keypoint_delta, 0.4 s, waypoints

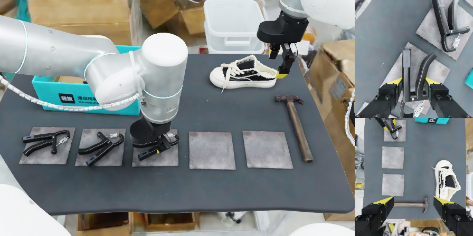R 319 600 705, -1 100 1, -3 -1 100, 85. L -48 809 553, -7 99 10, -54 -12 83, 47. Camera 849, 2 77 63, 100 -2 0

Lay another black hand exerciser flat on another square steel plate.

L500515501522505467478496534
